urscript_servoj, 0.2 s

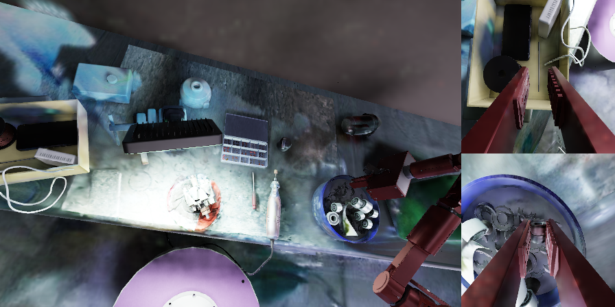R joints 124 -67 -34 -104 33 124 -71, 334 -632 116, 7 21 -98, 51 -85 -14, 13. L joints 5 77 -86 -87 -50 123 65, 616 390 246, 0 -47 -88, -100 0 0, 17. Base. Head -20 72. Camera 327 -21 744, 28 -30 -91, -26 -94 22
servoj([2.1712, -1.1752, -0.5964, -1.8148, 0.5810, 2.1579, -1.2347]) # right
rq_move(220) # right
servoj([0.0904, 1.3442, -1.4949, -1.5114, -0.8681, 2.1433, 1.1311]) # left
rq_move(209) # left
set_base([0.000, 0.000, 0.0000])
set_head([-0.3499, 1.2487])

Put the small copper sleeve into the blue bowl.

servoj([2.1706, -1.1863, -0.6122, -1.8139, 0.5798, 2.1401, -1.2293]) # right
rq_move(255) # right
set_base([0.000, 0.000, -0.0002])
set_head([-0.3480, 1.2477])
